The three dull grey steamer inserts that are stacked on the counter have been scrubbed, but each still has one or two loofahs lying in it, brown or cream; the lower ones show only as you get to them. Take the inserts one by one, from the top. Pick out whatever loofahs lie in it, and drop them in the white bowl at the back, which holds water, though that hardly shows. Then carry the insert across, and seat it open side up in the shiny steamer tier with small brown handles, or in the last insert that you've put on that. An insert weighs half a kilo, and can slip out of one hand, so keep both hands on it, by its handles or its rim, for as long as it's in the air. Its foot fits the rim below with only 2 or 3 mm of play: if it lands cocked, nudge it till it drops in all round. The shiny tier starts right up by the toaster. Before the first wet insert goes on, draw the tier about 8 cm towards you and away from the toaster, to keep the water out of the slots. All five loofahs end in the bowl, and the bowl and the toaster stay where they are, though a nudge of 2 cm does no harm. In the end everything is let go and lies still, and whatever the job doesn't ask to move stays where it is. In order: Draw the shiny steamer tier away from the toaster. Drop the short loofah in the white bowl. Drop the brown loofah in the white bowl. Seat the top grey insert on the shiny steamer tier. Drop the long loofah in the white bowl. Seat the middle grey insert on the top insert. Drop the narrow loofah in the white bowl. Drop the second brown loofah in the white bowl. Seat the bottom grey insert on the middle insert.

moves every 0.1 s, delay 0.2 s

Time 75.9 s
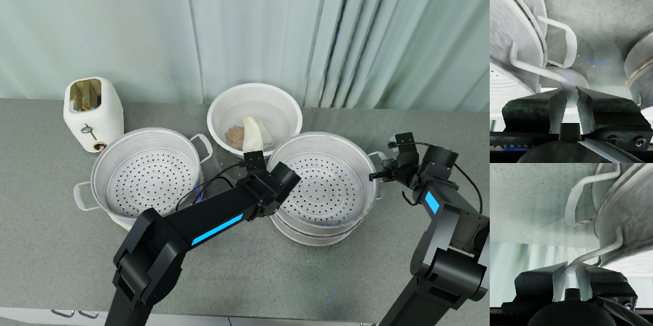C558 R595696376485565575402499481010 L505697358489577563401500483009

R503501500
R503501500
R503501499
R503501499
R503501499
R502501499
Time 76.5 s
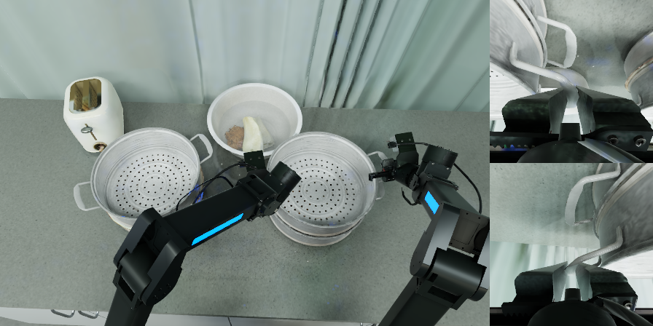C558 R595696376485564575402499481010 L504697358489577562401500483009

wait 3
R501492499 L499492500
R501484499 L499483499
R500473499 L498472500
R499461502 L498463501
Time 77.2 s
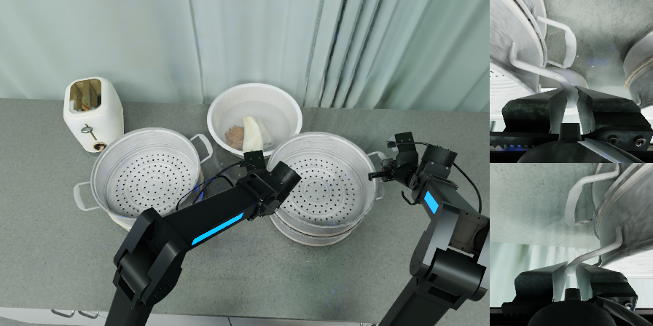C558 R595696375486567573402499483010 L504696358488578561401498483009

R490458505505499500491 L489463504504500499492
R481462506506499499491 L480468505505500499492
R472471505505499500491 L471474505504500499492
R469474504504499500491 L469478505503500499492
